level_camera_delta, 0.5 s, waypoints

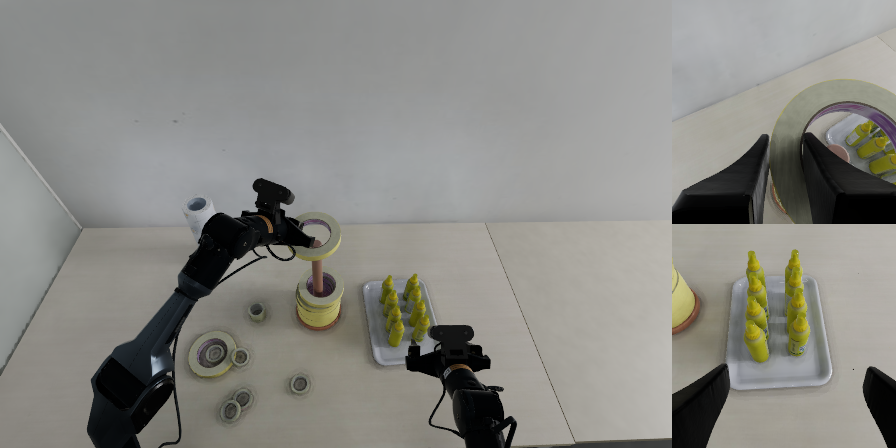R 236 759 319, 1 65 76, 100 -3 1, 99. L -83 596 520, 36 64 68, 89 -2 -46, 24. Camera 963, 1 75 66, 100 -2 0

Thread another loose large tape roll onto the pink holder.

R500500500500500500501 L498496504503499501476
